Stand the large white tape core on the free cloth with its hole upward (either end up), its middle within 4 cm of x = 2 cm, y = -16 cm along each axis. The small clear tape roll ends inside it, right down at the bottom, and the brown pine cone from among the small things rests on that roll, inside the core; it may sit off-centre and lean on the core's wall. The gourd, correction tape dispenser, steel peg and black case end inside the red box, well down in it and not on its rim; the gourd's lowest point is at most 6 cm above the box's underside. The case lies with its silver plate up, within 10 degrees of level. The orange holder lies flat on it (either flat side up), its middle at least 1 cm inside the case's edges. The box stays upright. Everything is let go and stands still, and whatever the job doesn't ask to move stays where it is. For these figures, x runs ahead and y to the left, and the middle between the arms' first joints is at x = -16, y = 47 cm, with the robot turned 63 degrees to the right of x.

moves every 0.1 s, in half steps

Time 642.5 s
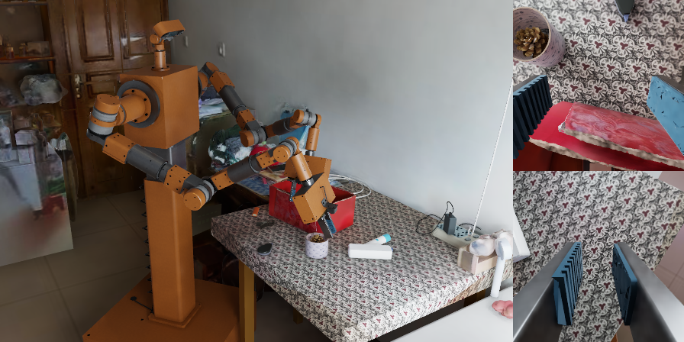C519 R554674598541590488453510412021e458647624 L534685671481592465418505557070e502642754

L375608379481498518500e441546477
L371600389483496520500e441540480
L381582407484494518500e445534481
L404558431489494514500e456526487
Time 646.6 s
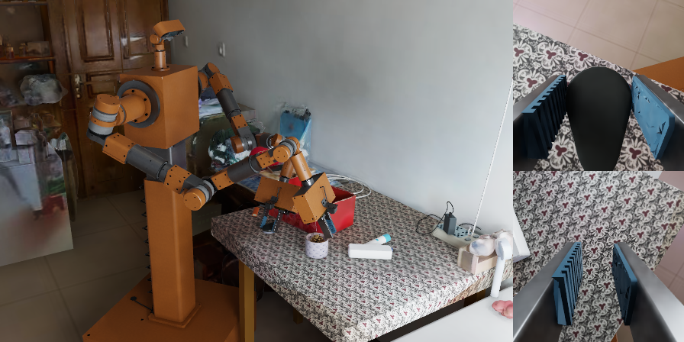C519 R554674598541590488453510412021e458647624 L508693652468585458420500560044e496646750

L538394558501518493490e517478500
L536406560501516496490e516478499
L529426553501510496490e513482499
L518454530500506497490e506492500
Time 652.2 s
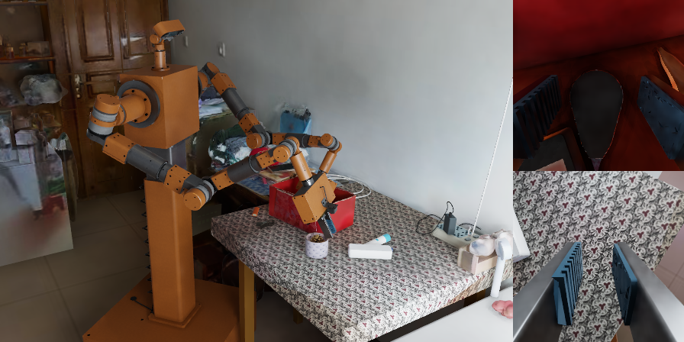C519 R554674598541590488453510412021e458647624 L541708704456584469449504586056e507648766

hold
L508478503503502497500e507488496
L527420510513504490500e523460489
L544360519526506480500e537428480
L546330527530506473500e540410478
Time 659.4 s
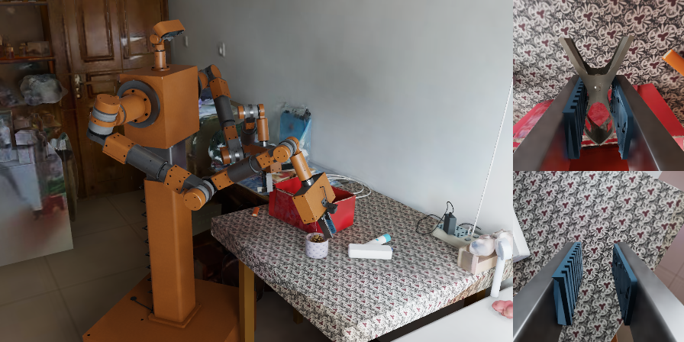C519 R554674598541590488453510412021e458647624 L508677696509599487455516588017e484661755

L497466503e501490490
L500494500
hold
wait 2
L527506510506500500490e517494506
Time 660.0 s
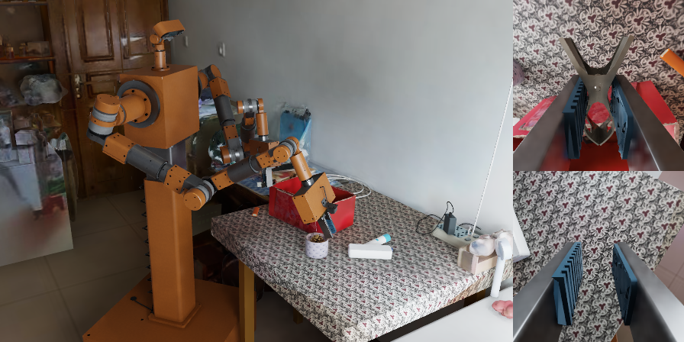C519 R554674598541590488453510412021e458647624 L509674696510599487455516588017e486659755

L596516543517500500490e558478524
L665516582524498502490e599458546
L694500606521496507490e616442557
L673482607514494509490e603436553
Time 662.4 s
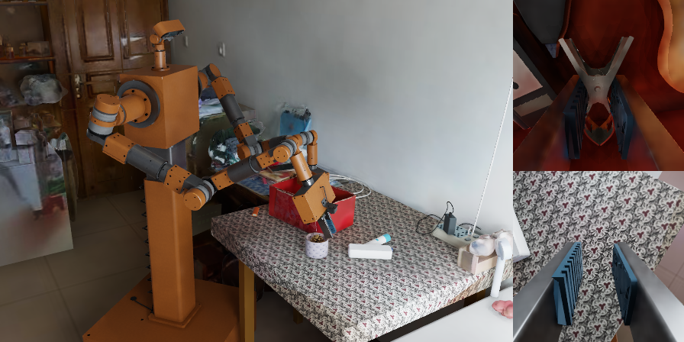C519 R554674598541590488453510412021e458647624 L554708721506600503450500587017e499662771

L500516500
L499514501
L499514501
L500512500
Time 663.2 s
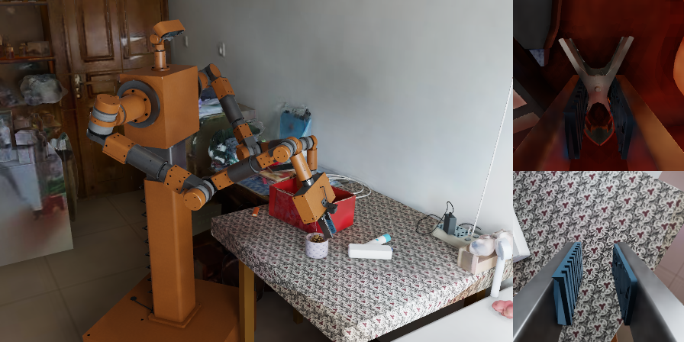C519 R554674598541590488453510412021e458647624 L554713721505600504450500587019e498663772

L500500500500500500515
L500500500500500500510
hold
hold
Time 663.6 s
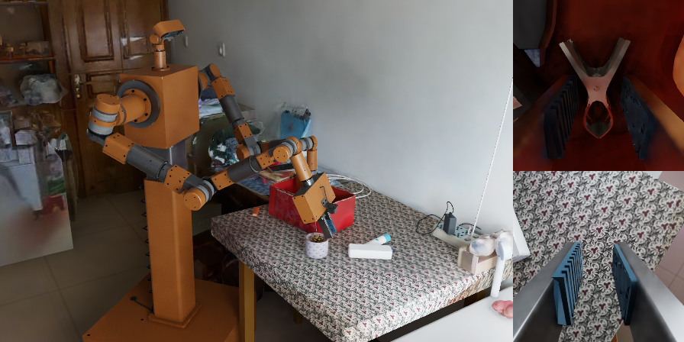C519 R554674598541590488453510412021e458647624 L554713722505600504450499587031e498663772

hold
L500492500
L500484500
L501480499500498500509
L501478499500498500509
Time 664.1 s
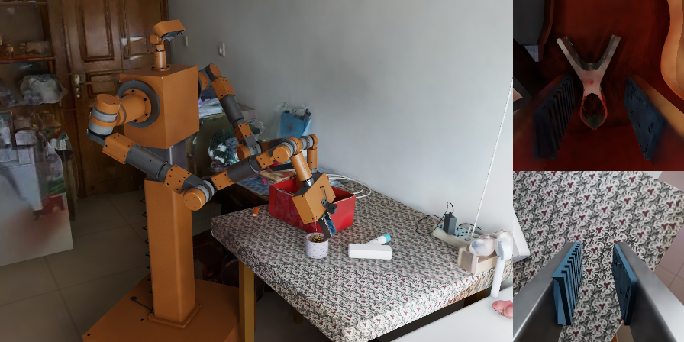C519 R554674598541590488453510412021e458647624 L554711722505600505450498587038e499662772

L500488497
hold
hold
hold
L499496499499502499500e499502501
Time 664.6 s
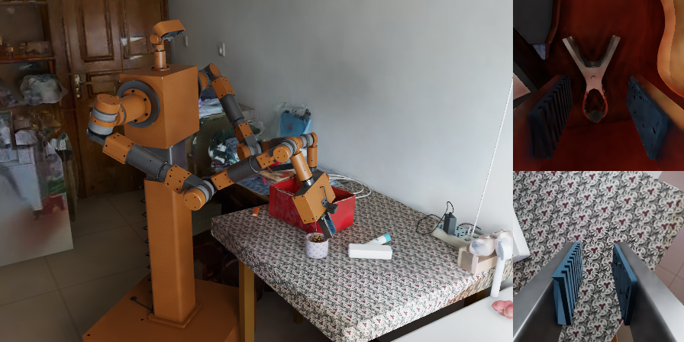C519 R554674598541590488453510412021e458647624 L554709722505600505450498587040e499662771

L493482496500508494500e493506499
L487464490503514489500e489506494
L478446483503518483500e485508490
L466432477502522479500e477510486
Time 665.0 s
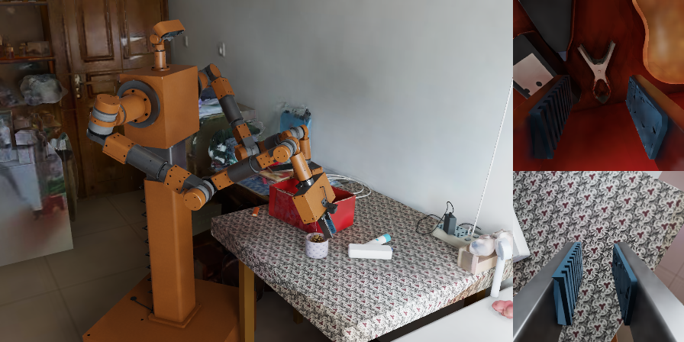C519 R554674598541590488453510412021e458647624 L551699719517598505460502592040e496663770

L456422476502526476500e473512484
L444414477502528476500e470512481
L431408481499528476500e468512481
L424408488493526476500e465512481
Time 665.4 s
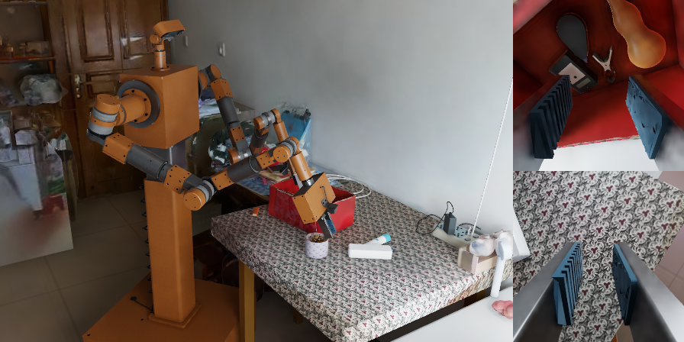C519 R554674598541590488453510412021e458647624 L538679716536593500480507598040e490665766

L418412497490524479500e465512481
L414418506489522483500e465510481
L415428513486520486500e465508481
L419440521486518489500e466508483
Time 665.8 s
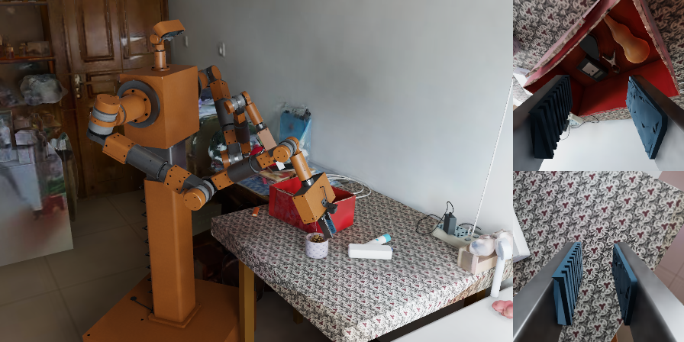C519 R554674598541590488453510412021e458647624 L520662718547587486497517598040e483668762

L428454523487518493500e469506486
L440466525487514496500e473506487
L452476522487510498500e476504490
L465486518492510500500e482504493
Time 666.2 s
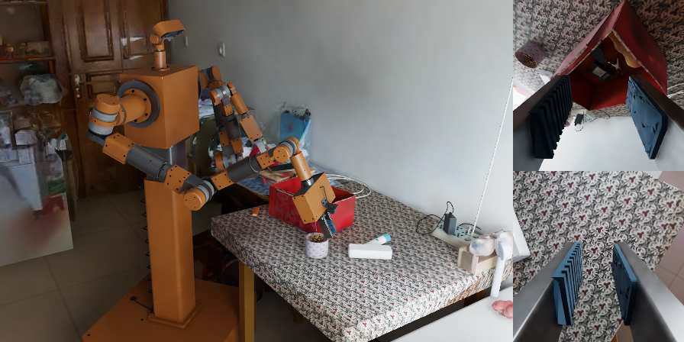C519 R554674598541590488453510412021e458647624 L508655723547584474507526596040e477669759

L480492511496506499500e490502496
L493498501e497500500
hold
hold
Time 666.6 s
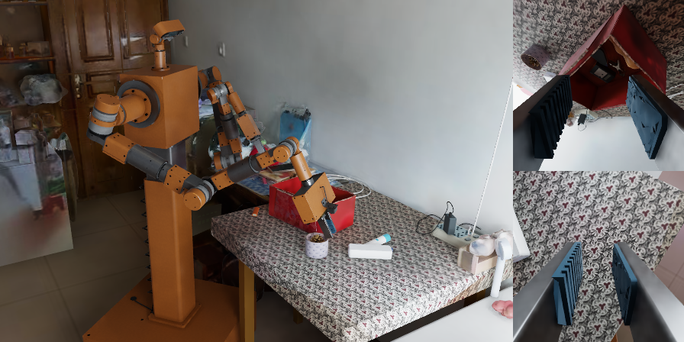C519 R554674598541590488453510412021e458647624 L506655724547584472509527596040e476670760

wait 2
L501524496506502503500e498512516
L504590484518506507500e493542555
L496674484532508516500e482570602
L473734507539508526500e472576626
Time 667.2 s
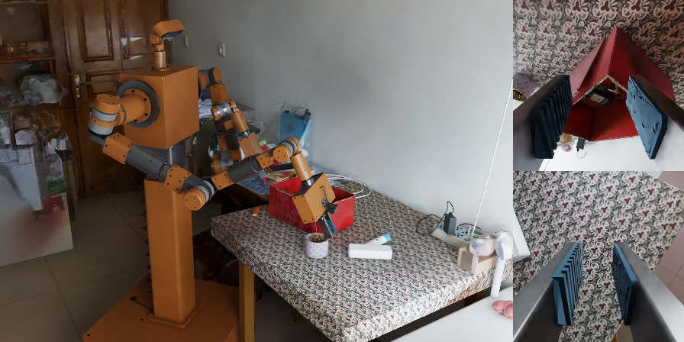C519 R554674598541590488453510412021e458647624 L505681720538591483513513598040e474678772

L455734531537506529500e469562620
L460664536525502523500e478538580
L481564521510500510500e490514532
L497510506
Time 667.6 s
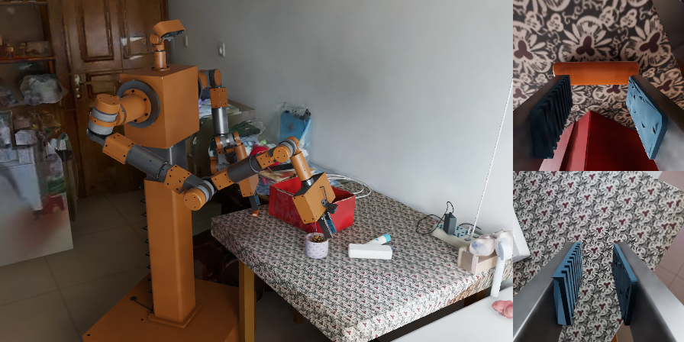C519 R554674598541590488453510412021e458647624 L498709726525597497515499599040e470686788

hold
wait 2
L500500500500500500510
L499502499500500500510
L500504497500498500513e468506490
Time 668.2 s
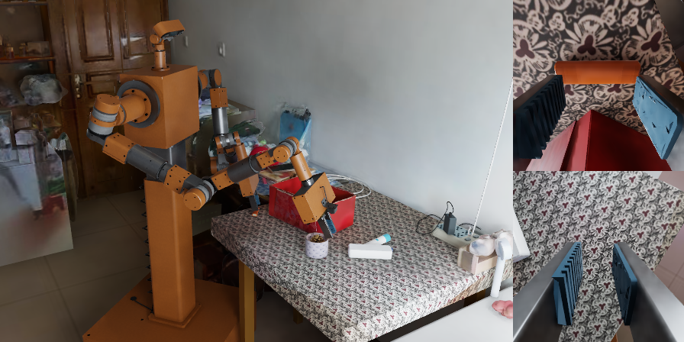C519 R554674598541590488453510412021e458647624 L499709725526596497514500599053e469687788

L501506499500498500509e459508487
L496506499499498501513
L499504499500498500510
L499504499500500500513e472504488
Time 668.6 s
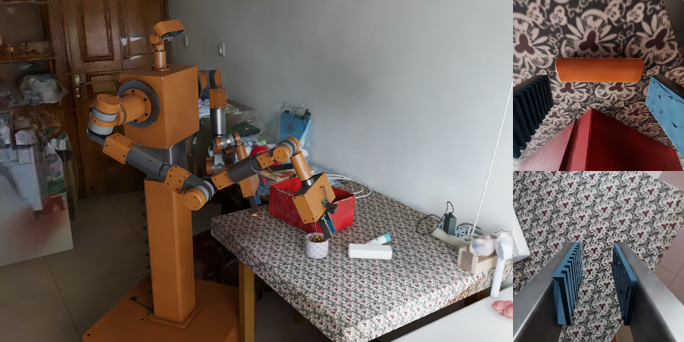C519 R554674598541590488453510412021e458647624 L499710725527596496513500599071e464687786

L500506500500500500510e465504487
L496506499501498501513
L499504499501498501510
L501508499
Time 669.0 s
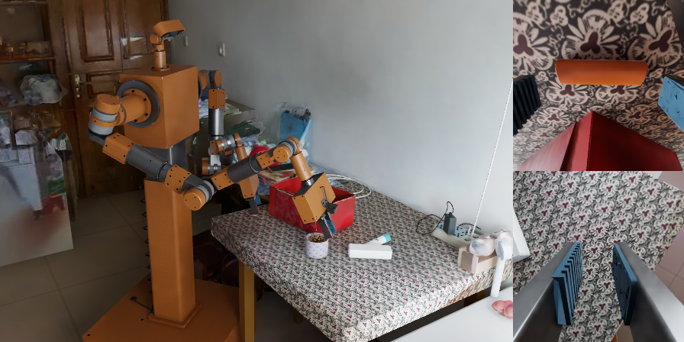C519 R554674598541590488453510412021e458647624 L499711725526596497512500599087e459688784

L500514500e469504497
L499514501e462504495
L496510499
L500508500
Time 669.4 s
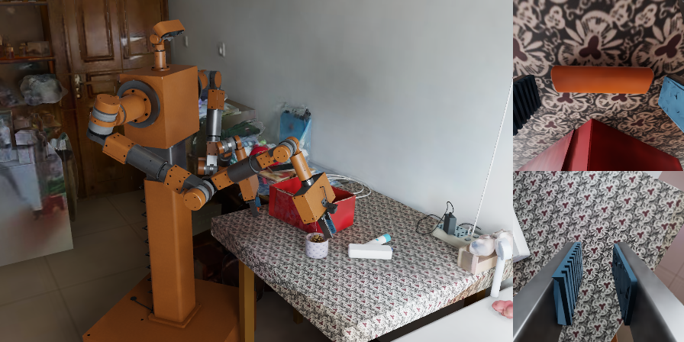C519 R554674598541590488453510412021e458647624 L499713724526597497512500599087e455689784

L500510500
L499506501e473502493
L499500501500500500470e475500491
L497502500500500500470
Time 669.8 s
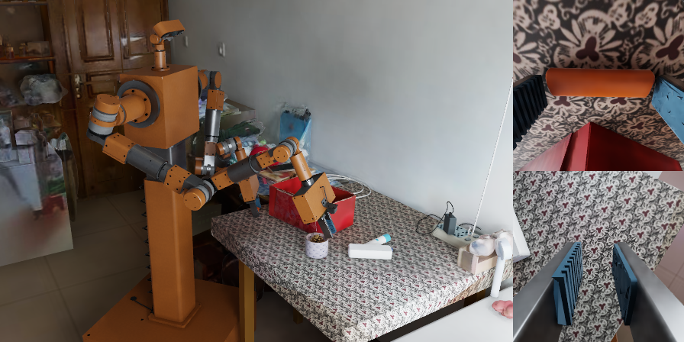C519 R554674598541590488453510412021e458647624 L499714725526596497511500599072e452689783

L500500500500500500480
L500500500500500500493
L500500500500500500494
L500500500500500500494
L500500500500500500504
L500488500
L500476500
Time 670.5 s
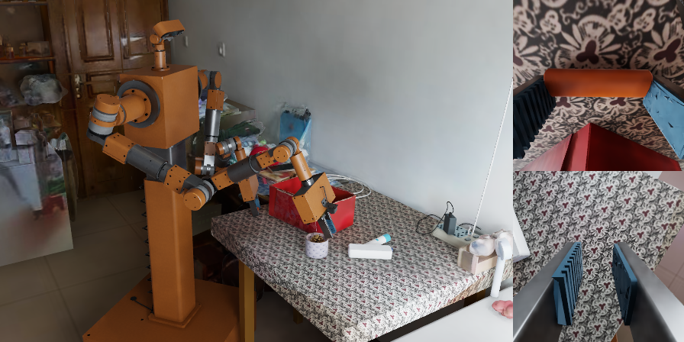C519 R554674598541590488453510412021e458647624 L498713725526597498511499599065e452689783

L500474500
L501486499e489496486
L501496499e486498491
hold
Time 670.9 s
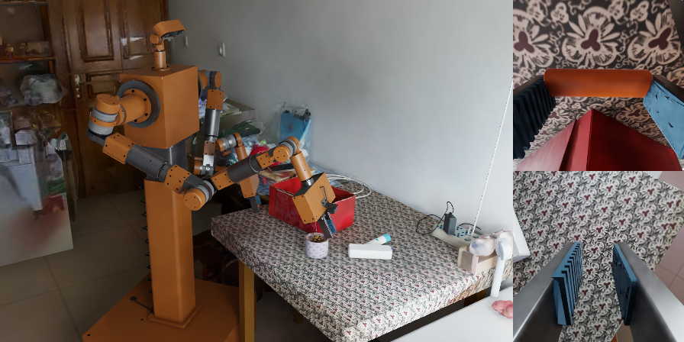C519 R554674598541590488453510412021e458647624 L499710725527596497512500599065e451688780

hold
hold
L503476497497500497500e506496489
L509416492493500493500e522482462
L510360487486500489500e537466435
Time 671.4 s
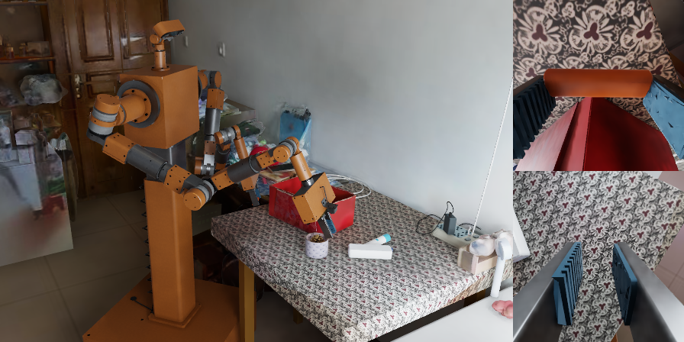C519 R554674598541590488453510412021e458647624 L499698725529596495511502599065e454685775

L504342493479500487500e544456425
L496362501480500491500e539456434
L494412503486502494500e524468454
L499466499494502497500e509488483
